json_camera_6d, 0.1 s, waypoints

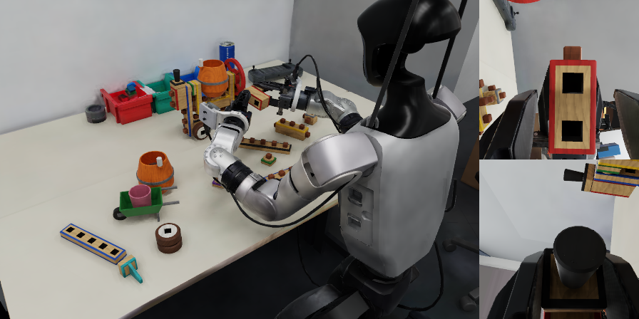R 44 -179 1036, -97 -24 10, -11 74 67, 31. L 13 -144 991, 24 -63 73, 11 -73 -67, 46. Camera 625, 0 -82 -57
{"right": {"position": [0.044, -0.179, 1.036], "rotation": [0.232, -0.636, 0.736, -0.109, 0.735, 0.669], "gripper": 0.031}, "left": {"position": [0.013, -0.144, 0.991], "rotation": [-0.964, -0.244, 0.103, 0.114, -0.733, -0.670], "gripper": 0.046}}

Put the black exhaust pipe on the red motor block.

{"right": {"position": [0.044, -0.178, 1.036], "rotation": [0.236, -0.640, 0.732, -0.103, 0.732, 0.673], "gripper": 0.000}, "left": {"position": [0.021, -0.153, 1.003], "rotation": [-0.968, -0.236, 0.089, 0.119, -0.740, -0.662], "gripper": 0.045}}
